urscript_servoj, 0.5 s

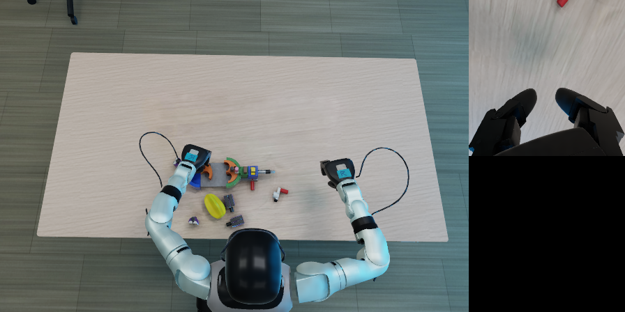R joints -37 -78 39 7 -16 0 2, 320 -264 147, 1 2 -100, 90 44 2, 23, tips -11 67 126, -10 96 123, -47 42 56. L joints -72 52 -88 34 -4 -1 11, 369 169 72, -7 -15 -99, 86 -51 1, 12, tips 9 70 125, 9 90 127, 46 40 54. Camera 59 57 1200, 30 0 -95, 3 -100 1
servoj([-0.6454, -1.3631, 0.6861, 0.1278, -0.2752, 0.0085, 0.0316]) # right
rq_move(195) # right
set_thumb([-0.011, 0.067, 0.126]) # right
set_index([-0.010, 0.096, 0.123]) # right
set_middle([-0.047, 0.042, 0.056]) # right
servoj([-1.2638, 0.9159, -1.5389, 0.6018, -0.0706, -0.0119, 0.1965]) # left
rq_move(222) # left
set_thumb([0.009, 0.070, 0.125]) # left
set_index([0.009, 0.090, 0.127]) # left
set_middle([0.046, 0.040, 0.054]) # left

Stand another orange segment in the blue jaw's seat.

rq_move(179) # right
servoj([-1.2399, 0.9341, -1.4913, 0.4162, -0.1673, 0.3505, 0.2209]) # left
rq_move(255) # left
